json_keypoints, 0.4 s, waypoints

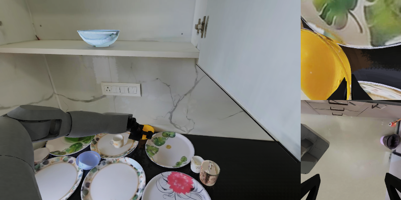R 347 -240 487, 27 -1 -96, 62 -77 18, 89. L 580 643 51, 47 11 -88, -81 -34 -47, 6. Base. Head 45 28. Camera 94 77 715, 63 62 -46, 70 -71 0
{"right": {"points": [314.3, -238.3, 602.9, 313.1, -197.8, 477.3, 380.5, -281.8, 497.4]}, "left": {"points": [523.6, 629.3, 155.9, 569.2, 638.3, 44.6, 590.1, 647.0, 56.7]}, "base": [0.0, 0.0, 0.000], "head": [0.781, 0.483]}

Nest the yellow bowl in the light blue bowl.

{"right": {"points": [314.3, -238.3, 602.7, 313.2, -197.9, 477.2, 380.4, -281.7, 497.2]}, "left": {"points": [522.0, 627.8, 161.8, 568.4, 637.3, 51.0, 584.7, 644.1, 60.3]}, "base": [-0.1, 0.0, 0.000]}
